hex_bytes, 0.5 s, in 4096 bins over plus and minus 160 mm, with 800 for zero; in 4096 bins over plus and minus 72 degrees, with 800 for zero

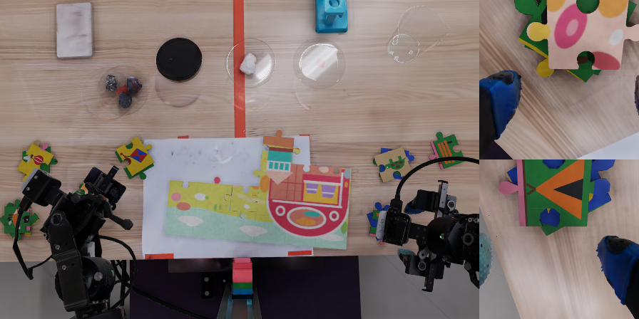R 277 808 -28, -19 98 5, 18 -1 98, 59. L -249 814 11, -17 98 11, 54 0 84, 62. Camera 848, 0 99 11, 100 0 0

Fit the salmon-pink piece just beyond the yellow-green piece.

7EA7FA8047FB7F48076127EB8328B680D80180A952
